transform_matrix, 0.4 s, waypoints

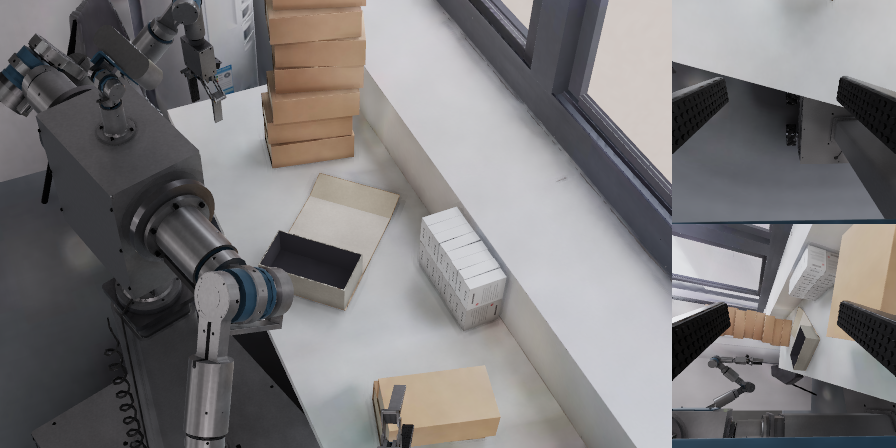R 187 -590 285, 77 62 -15, 2 -26 -96, 92. L 414 403 194, 2 -2 -100, 0 -100 2, 92. Camera -545 -1304 1840, 43 53 -73, 78 -63 0
right matrix: 0.641 0.023 0.767 0.187 -0.736 -0.264 0.623 -0.590 0.217 -0.964 -0.152 0.285; gripper: 0.092
left matrix: 1.000 -0.002 0.019 0.414 -0.002 -1.000 -0.018 0.403 0.019 0.018 -1.000 0.194; gripper: 0.092

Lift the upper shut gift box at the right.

right matrix: 0.512 0.012 0.859 0.195 -0.853 -0.108 0.510 -0.603 0.099 -0.994 -0.046 0.189
